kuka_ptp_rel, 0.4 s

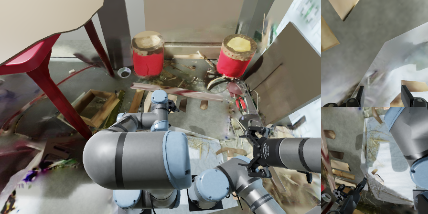R joints -70 -14 -115 -114 98 121, 75 -243 434, 37 29 -88, -92 21 -32, 88. L joints -93 -92 -138 -39 90 44, 368 16 78, 3 0 -100, -74 -67 -2, 55. Camera -101 29 1006, 55 -2 -84, -7 -100 -2

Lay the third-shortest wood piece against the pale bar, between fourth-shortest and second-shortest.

R: GRIP(87.6)
L: PTP_REL {A1 2.07, A2 3.92, A3 -5.59, A4 1.92, A5 -0.04, A6 5.86}
L: GRIP(55.7)
